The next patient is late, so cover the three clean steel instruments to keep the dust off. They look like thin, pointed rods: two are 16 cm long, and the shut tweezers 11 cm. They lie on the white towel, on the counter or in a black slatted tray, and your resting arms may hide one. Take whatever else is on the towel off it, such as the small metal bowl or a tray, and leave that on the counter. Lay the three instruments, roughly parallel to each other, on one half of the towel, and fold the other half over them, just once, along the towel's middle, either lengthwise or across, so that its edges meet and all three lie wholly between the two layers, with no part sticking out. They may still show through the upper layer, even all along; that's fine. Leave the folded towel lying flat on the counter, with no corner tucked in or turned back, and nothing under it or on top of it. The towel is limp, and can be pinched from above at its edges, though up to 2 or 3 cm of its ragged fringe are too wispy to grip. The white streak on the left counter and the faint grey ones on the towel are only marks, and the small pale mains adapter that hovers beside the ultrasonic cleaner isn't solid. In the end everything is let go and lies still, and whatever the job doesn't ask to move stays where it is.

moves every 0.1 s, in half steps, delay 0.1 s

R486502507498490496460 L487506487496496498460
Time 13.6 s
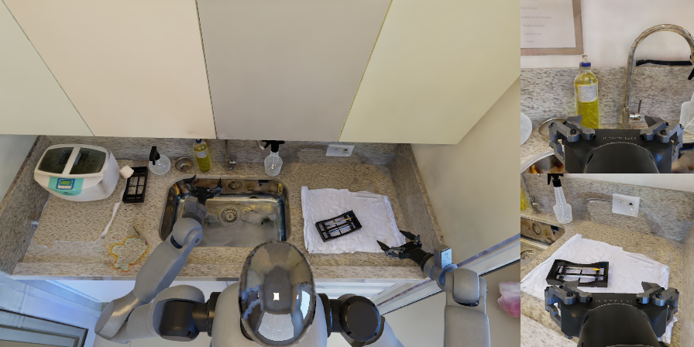C556 R628757362467558575592501539102e628720220 L457756424511527596599501489102e397765282

R469504514496480492460 L473512474492490498460
R459508522495470488460e552452543 L464514462488486497460e475470479
R459510524495466486460e557446555 L459516454486484495460e463458474
R475510513494480492463 L472506470492492500464
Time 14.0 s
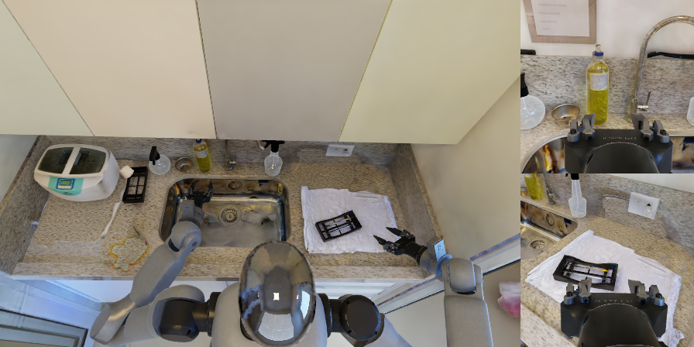C556 R622758365460562568584496553054e635715226 L451760418503534594600498497054e395763279

R479510513496480492476 L476508469492492498477
R473514518495472490490 L458516458488484495491e475464475
R479508517496478492500 L472512466490488497500e463450486
R483510517496478492500 L470508466490490499500
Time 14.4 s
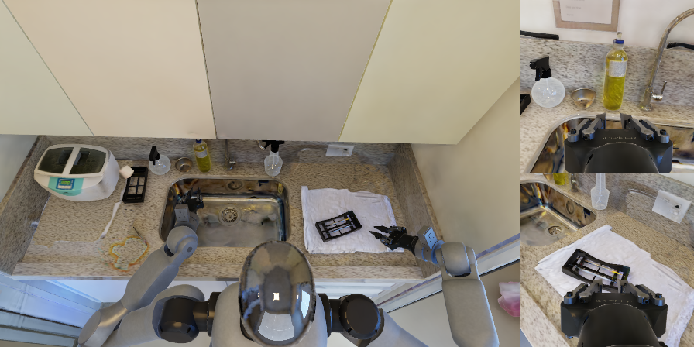C556 R616760368453567558574493567024e643710236 L443763411496541591600495507025e391757274

R479516519495472488500 L458516456488486495500
R481510517496480492500 L470510468492490498500e475458483
R485510517496480492500 L470512466490490497500e467444488
R483516519495472488500 L456516457486484497500
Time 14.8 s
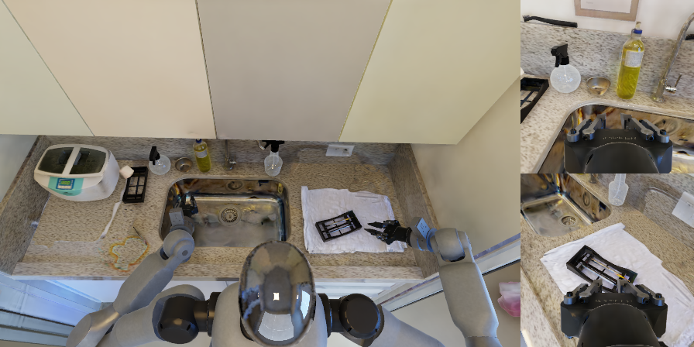C556 R612763371450572548561490578024e649708246 L436766404489548587599493516025e387750270

R485510517496478492500 L470510468490488497500
R487514517496478492500 L470510468492490498500e485464481
R487520519495472488500e522504569 L458518456488486495500e482454473
R487512517496478492500e515506555 L468512466490488499500
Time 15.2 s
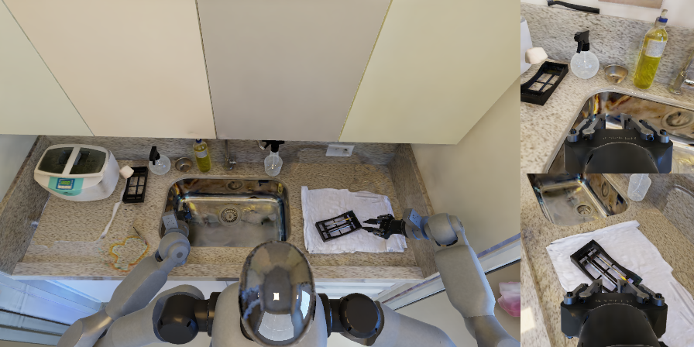C556 R609766374448577536545489589024e653707258 L428770396483556581596492526025e384745266

R491510520498480492500 L468510468490488497500
R491518522497472488500 L460516458486486495500
R489512517496478492500 L468512468490488497500e491470481
R493516518494480492500 L468510468492488498500e487460483
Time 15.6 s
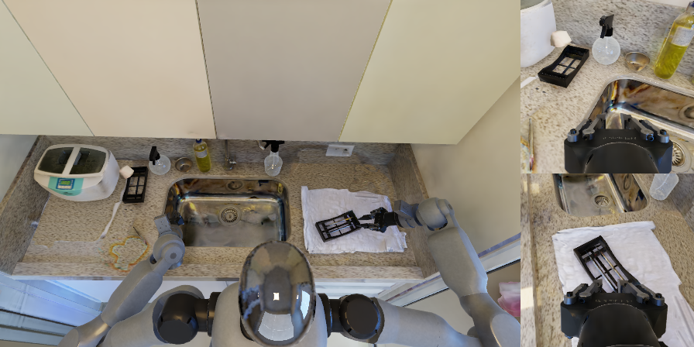C556 R606769378448581525528488595024e656707271 L421773388476563574593493536025e385743261

R495522518495472490500 L456516457486486497500
R491516516496478492500 L468512468490488497500
R495518516496480492500 L466510468492488498500e497478480
R495524518495472490500 L456520455486484495500e498468472
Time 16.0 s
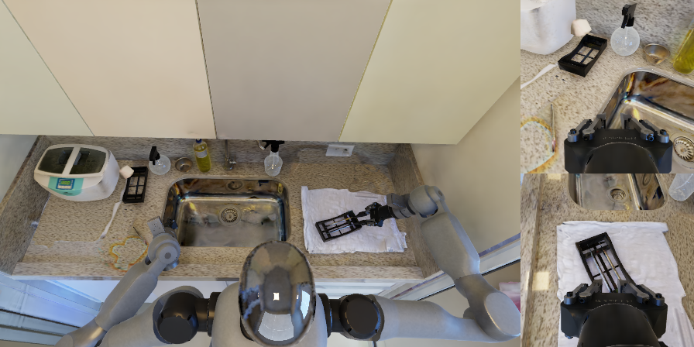C556 R605772381450585515511489599024e657706283 L414776381472569566589494545025e384738257

R495518516494480492500 L464512468490488499500
R495518518495480490500 L464512470490488499500
R497522518495474488500 L458520458486486495500e499474478
R491518516496478492500 L462514468490488497500e493462482
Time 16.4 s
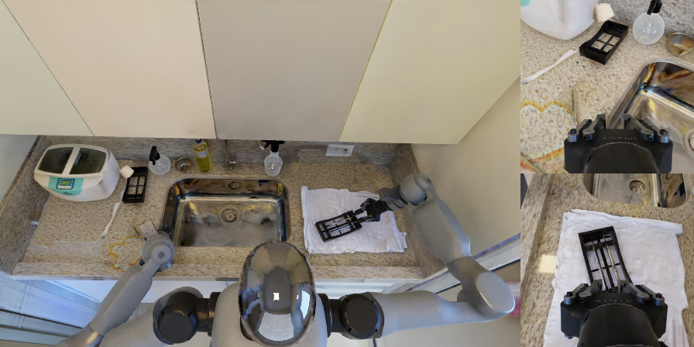C556 R604776385455589503492492599024e657705295 L406779373468576557585496553025e384735253

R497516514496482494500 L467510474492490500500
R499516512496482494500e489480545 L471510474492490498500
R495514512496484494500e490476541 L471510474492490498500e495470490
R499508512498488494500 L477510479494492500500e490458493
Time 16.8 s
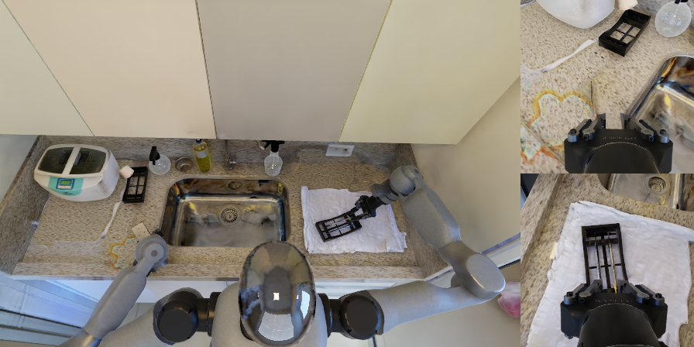C556 R603780387460591495478496597024e655703305 L400782367465580550580498560025e384730250

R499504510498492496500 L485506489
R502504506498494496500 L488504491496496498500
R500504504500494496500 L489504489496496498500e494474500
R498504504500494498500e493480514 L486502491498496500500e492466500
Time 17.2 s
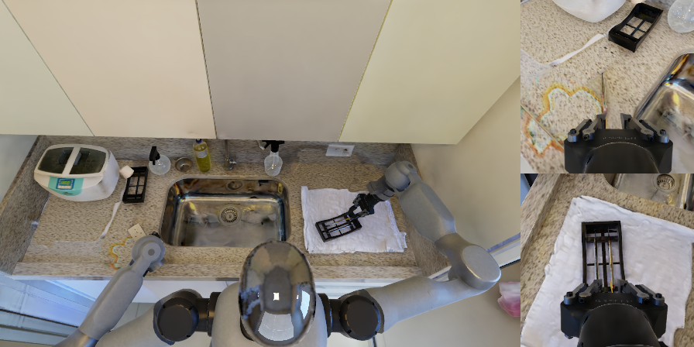C556 R602781389463592492472497596024e653701310 L397783364464582546578499563025e383725248

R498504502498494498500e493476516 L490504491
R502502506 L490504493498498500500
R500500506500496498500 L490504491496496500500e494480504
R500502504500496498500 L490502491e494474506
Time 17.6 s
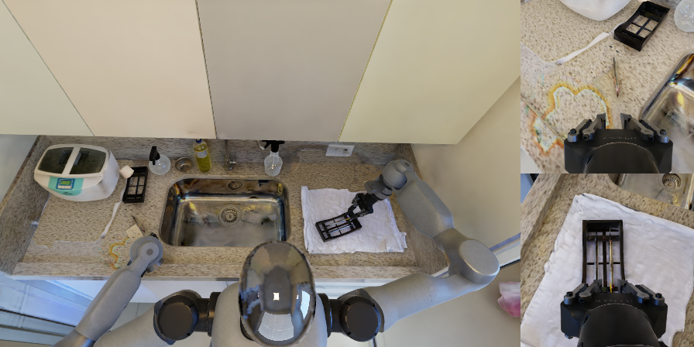C556 R602782389464593490469498595024e652698312 L396784362464582544577499564025e382721247

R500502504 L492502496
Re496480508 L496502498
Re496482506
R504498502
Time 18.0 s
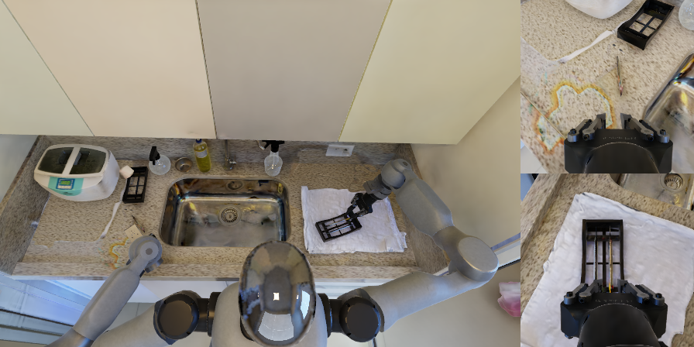C556 R602782389465593489467499595024e652696313 L395784362464583543576500565025e382719247

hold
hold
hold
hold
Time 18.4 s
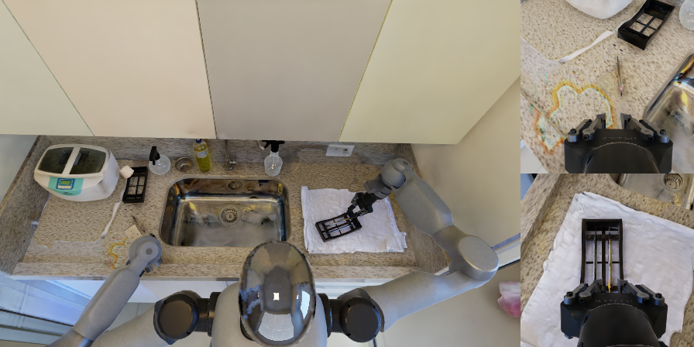C556 R602782390465593489467499595024e651696314 L395784361463583543576500565025e382719247

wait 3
R482510495500498500500
R465522490
R455532483498496500500
R457538482
R469534486e493488514
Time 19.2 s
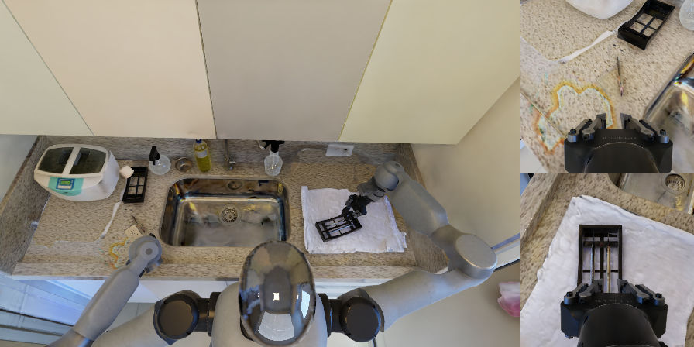C556 R596786389465593489466498594024e651696315 L394784361463583543576500565025e382719247

R481528487e493484510
R492520492
R490518495
R494512496500498500475
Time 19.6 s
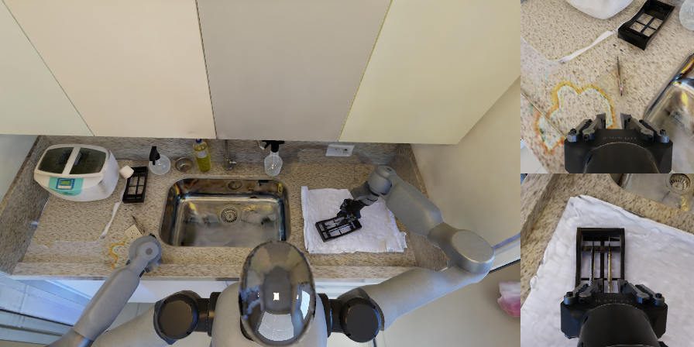C556 R592791387465593489466499594024e650694317 L394784362463583543576500565025e382719247

R496508494500498500475
R498504496500498500486
R498504496500500500493
R500504496498500500493
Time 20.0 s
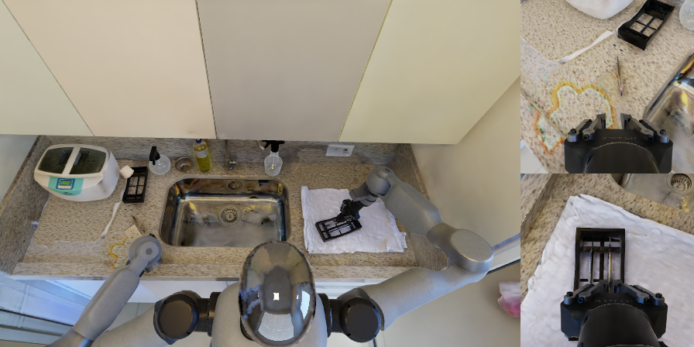C556 R592792387466593489465498594008e650694317 L394784362463583543576500565025e382719247

R500504496498500500493
R500476498
R500450498
R498430506
R498428506e499468488
R498456506e498474494
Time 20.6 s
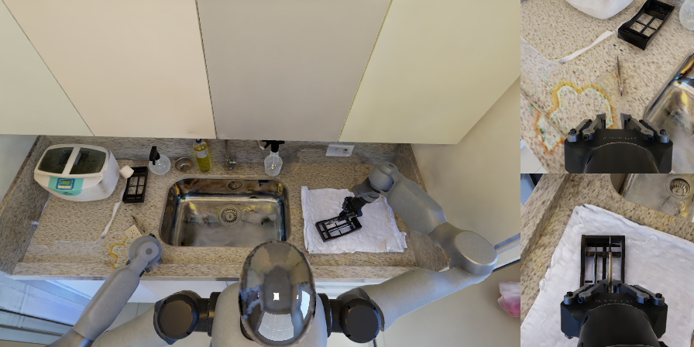C556 R592783386466593487465500594008e650692316 L394784362463583543576500565025e382719247

R500484504
hold
hold
hold
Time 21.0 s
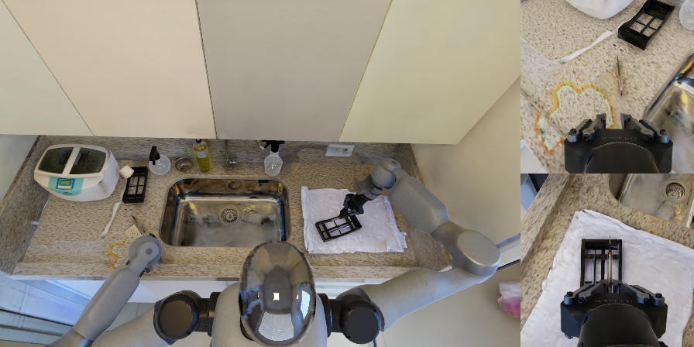C556 R592779387466593488465499594008e650690315 L394784362463583543576500565025e382719247

hold
R519500521502504500493
R538504542502508500493
R551508555500512500493
R551508557498514500493e482484533
R553508557500514498493e480482535
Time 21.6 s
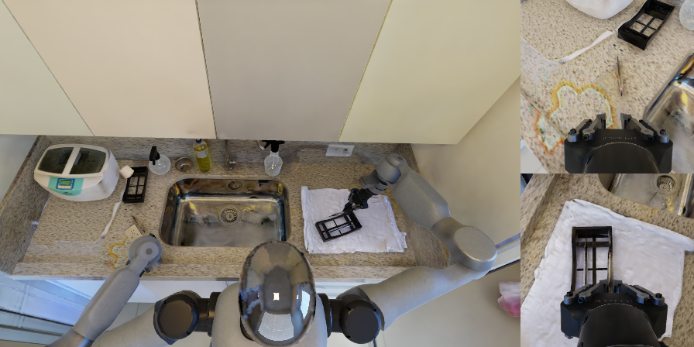C556 R598780394465593490470499595008e648689319 L394784362463583543576500565025e382719247

R557506559502512498493
R555504559502512500493
R555510557500514498493
R532506534500508498493e480490529
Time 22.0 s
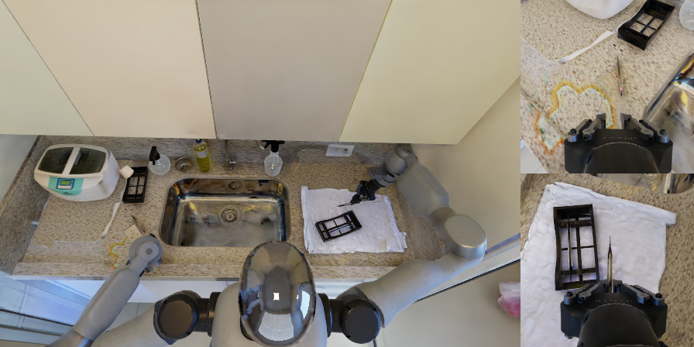C556 R609781406464593493478498598008e645687325 L394784362463583543576500565025e382719247

R525518525500506500493e480490527
R528526528
R531528526500506498493
R517528515
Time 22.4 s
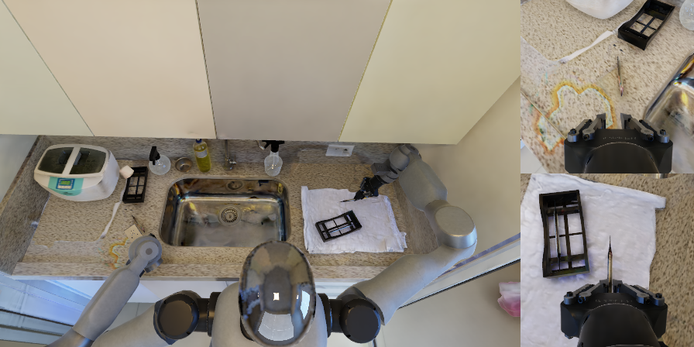C556 R614784411464593495482499598008e641687331 L394784362463583543576500565025e382719247

R509528511
R506526506
R506516504e489492513
R504512504e487490513
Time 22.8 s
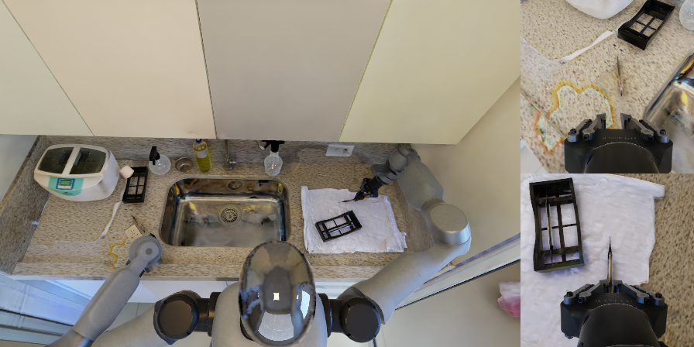C556 R615789413464593495483499599008e640689333 L394784362463583543576500565025e382719247

R508510504
R506510506
R504512504
R504512502
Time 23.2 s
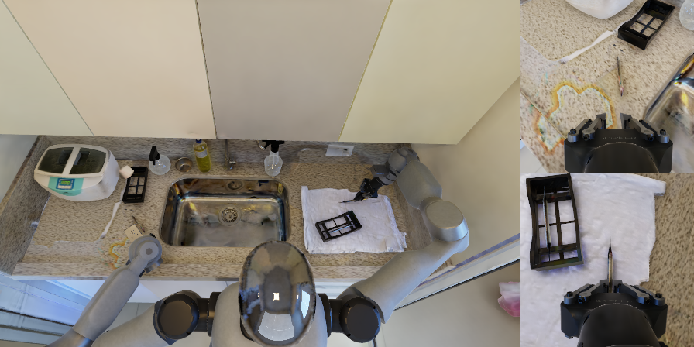C556 R616791414464593495483499599008e638688335 L394784362463583543576500565025e382719247

R504512502
R504510504e489494511
R502506502500500500514e489492509
R506500502500500498514
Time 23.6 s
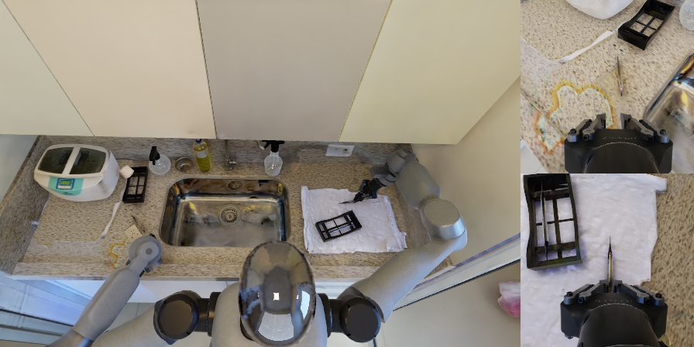C556 R616794414464593495483499599008e638688336 L394784362463583543576500565025e382719247

R504498504500500500511
R502500504
hold
hold
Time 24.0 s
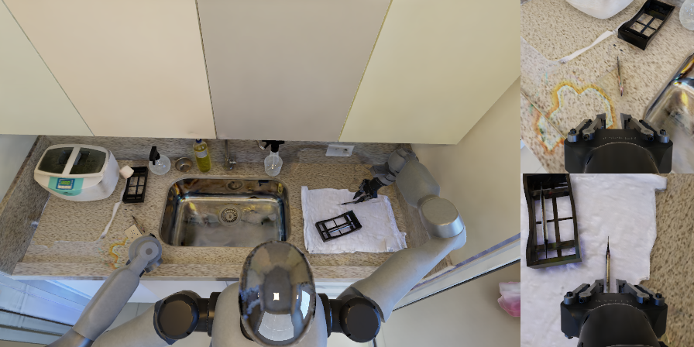C556 R617793414464593495483499599020e637687337 L394784362463583543576500565025e382719247

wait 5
R504474500
R506448500
R495444480504498500500
R481458453504494500500
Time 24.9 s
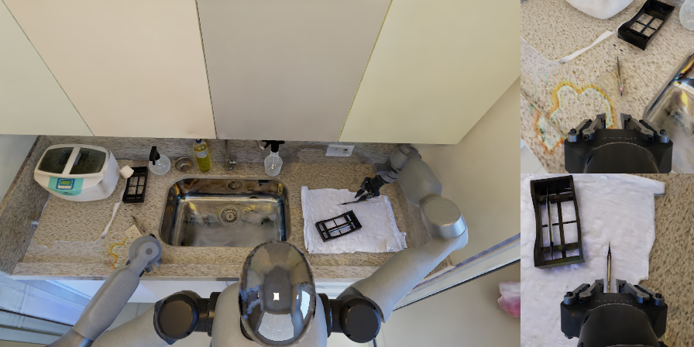C556 R617788413465593494482499598020e638685335 L394784362463583543576500565025e382719247

R479476451500492502500
R473486450500490502500e512472467
R471494440500490500500e514472459
R471496438500490500500
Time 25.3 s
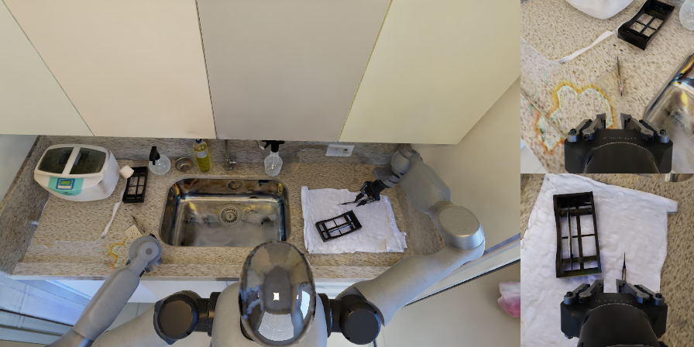C556 R613783403465593493477499597020e642680326 L394784362463583543576500565025e382719247

R469498440500490500500
R471498446500492500500
R475496454500492502500
R480496463500494502500
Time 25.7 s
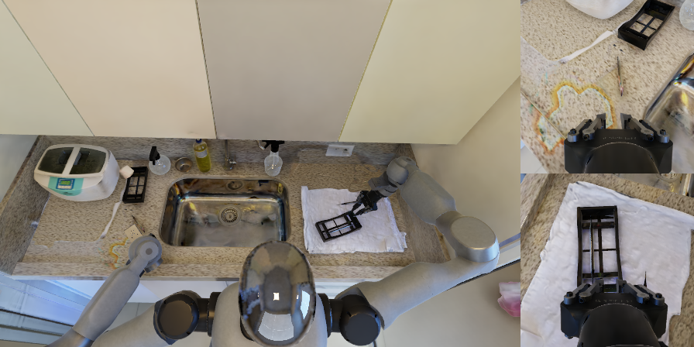C556 R607783392466593490471499596020e645678319 L394784362463583543576500565025e382719247

R487498477e501486484
R489498481502496500500e499482490
R493498482
R491498481
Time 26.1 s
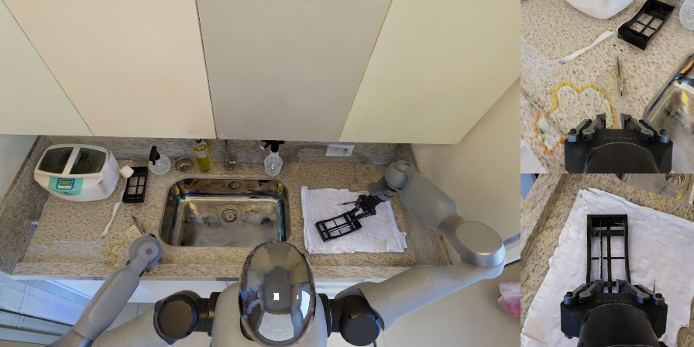C556 R605782387465593490468499595020e646676315 L394784362463583543576500565025e382719247

R493500486500498500500
R493498490
R495498490
R497500490e496486496
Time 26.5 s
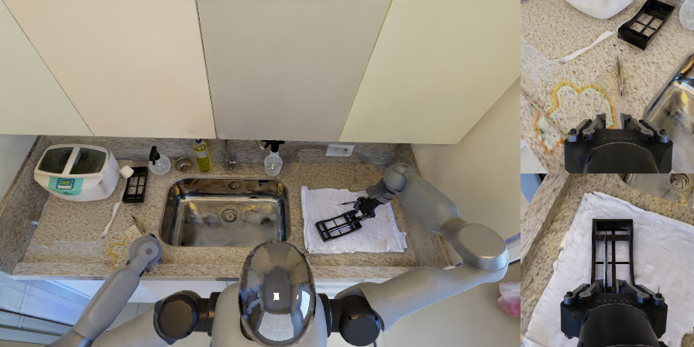C556 R603782384466593489467499594020e647676313 L394784362463583543576500565025e382719247

R497500490500498500500e494484498
R497498490
R494498496
hold
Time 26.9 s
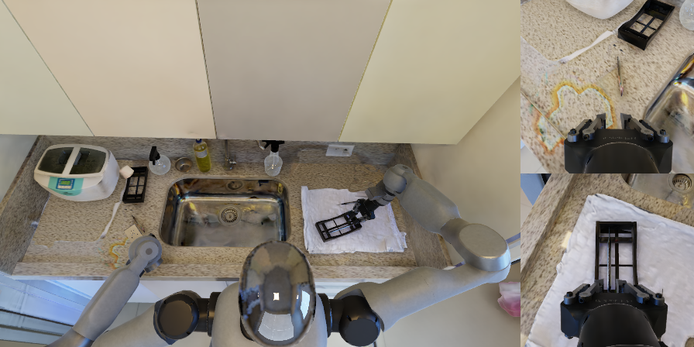C556 R603782382466593488466499594020e646674313 L394784362463583543576500565025e382719247

hold
hold
R480518493
R461534486
R459542478
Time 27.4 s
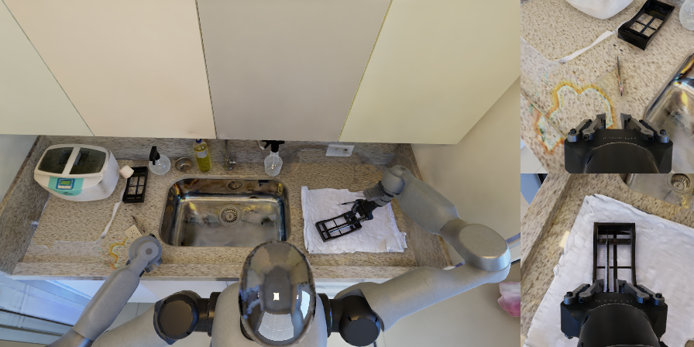C556 R600784382466593490467498594020e646675313 L394784362463583543576500565025e382719247

R471540482498496500500
R483534489
R488528491
R492516496500500500479
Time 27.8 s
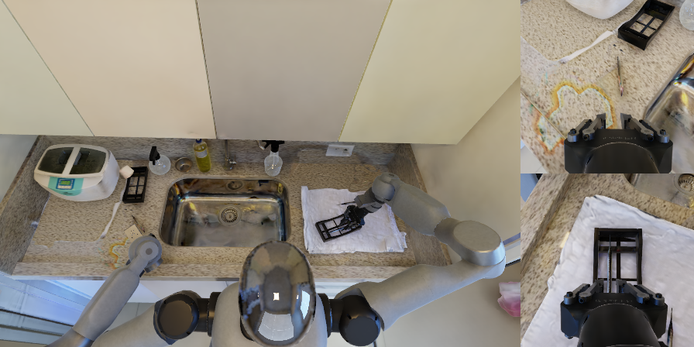C556 R595791380466593489465499594020e646676316 L394784362463583543576500565025e382719247

R496506498500500500479
R498500498500500500489
R500500498500500500493
R500500500500500500493
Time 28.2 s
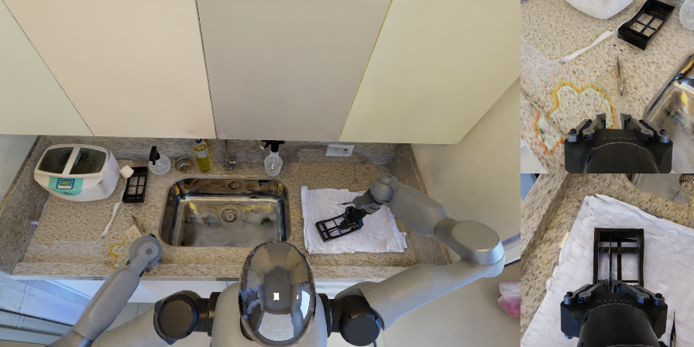C556 R594793379466593489465499594008e646676316 L394784362463583543576500565025e382719247

R500500500500500500493
R500474500
R500448500
R498434504
R498434504
R498460504
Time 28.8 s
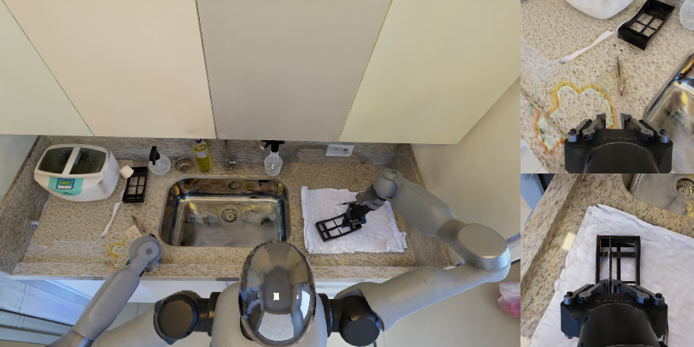C556 R595783379466593488465499594008e646674313 L394784362463583543576500565025e382719247

R500486504
hold
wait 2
R517502519500504500493
R534504542500508500493
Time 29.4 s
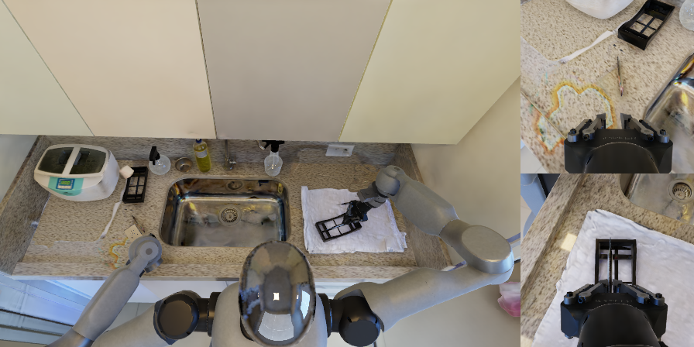C556 R595780380466593489466498594008e646673312 L394784362463583543576500565025e382719247

R547506557500512500493
R549506561500514500493
R549508559500512498493
R549508559500512498493
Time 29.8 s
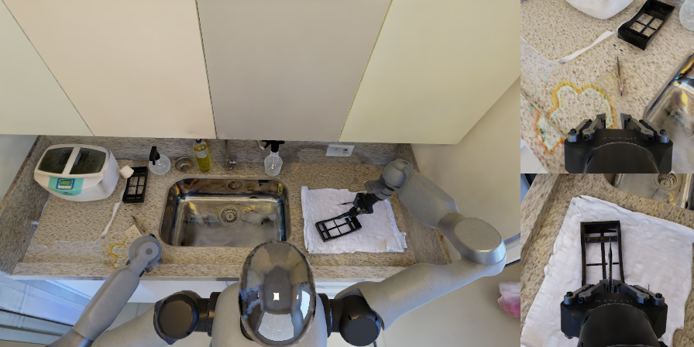C556 R603781390464593492473498596008e644673317 L394784362463583543576500565025e382719247

R549508559500512500493
R547510557500512500493
R539522546500510498493
R530530536500506498493e480510539
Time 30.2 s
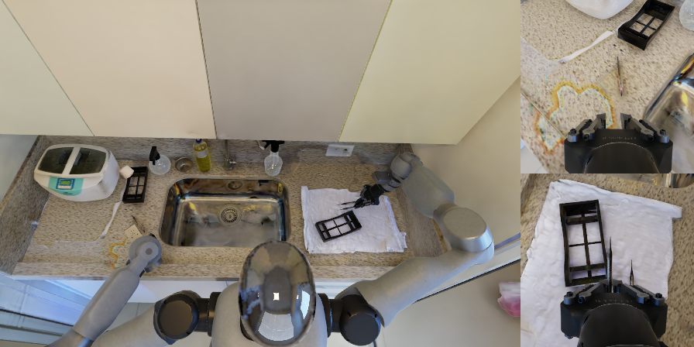C556 R612783401464593494481498598008e641675324 L394784362463583543576500565025e382719247

R521528525e482508533
R515528515
R509526511
R506524506
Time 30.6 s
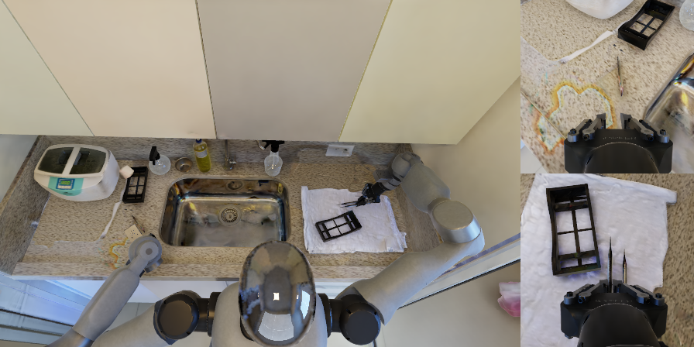C556 R615788406464593495483498598008e639677330 L394784362463583543576500565025e382719247

R504514506
R500510504
R500510506
R500512506
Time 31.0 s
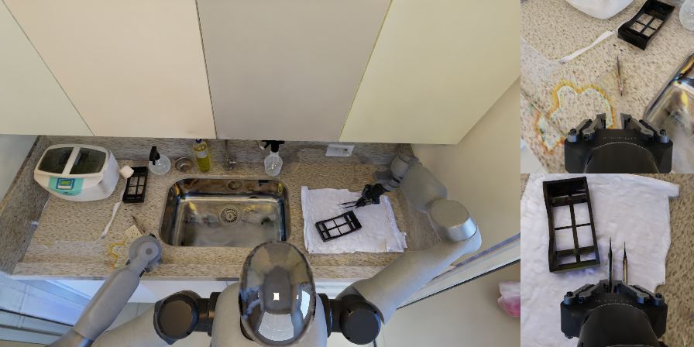C556 R616791406464593495483499598008e638679331 L394784362463583543576500565025e382719247

R502512506
R502512506
R502512504
R500508504
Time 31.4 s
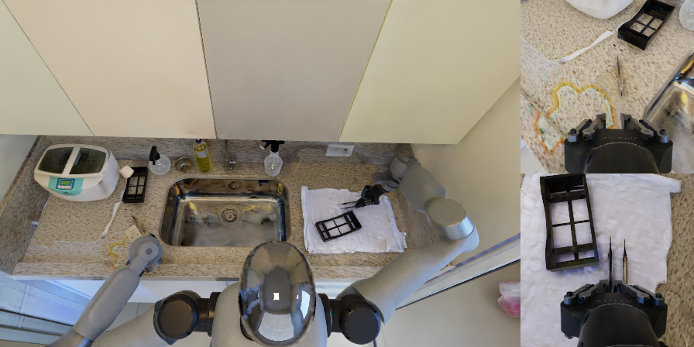C556 R617793406464593495483499598008e638680333 L394784362463583543576500565025e382719247

R500504504500502500514
R498502504500502500514
R500500504500500500511
hold
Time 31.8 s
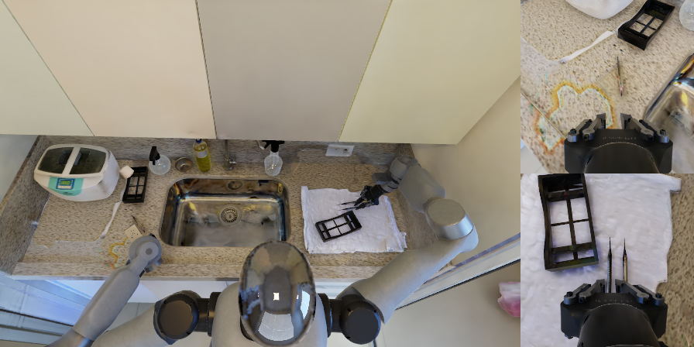C556 R617794407464593495483499599018e638680333 L394784362463583543576500565025e382719247

hold
hold
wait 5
R502474500
R506448500
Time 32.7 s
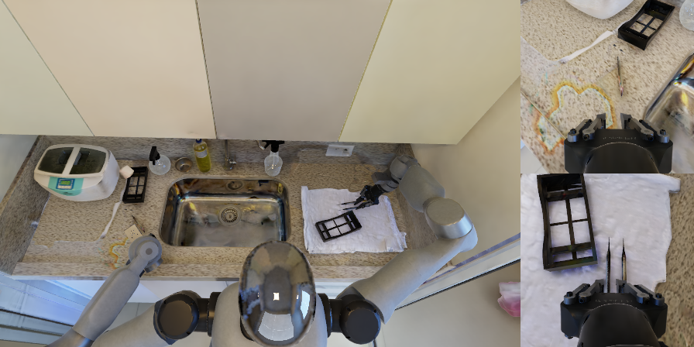C556 R617793407464593494483499599020e638680333 L394784362463583543576500565025e382719247

R493432484502494502540
R480432459502490504540
R467458444500486506540
R467484448498486506540
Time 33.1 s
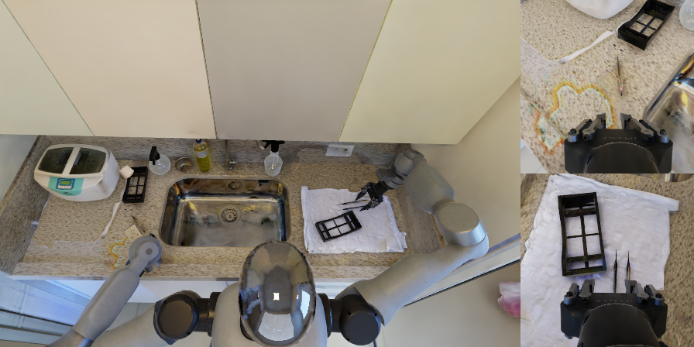C556 R614781402463593493478499598056e640675326 L394784362463583543576500565025e382719247

R471498452498488504540
R476498463500492504526
R483498477500496504512e497482490
R489500481500496502500e494480496
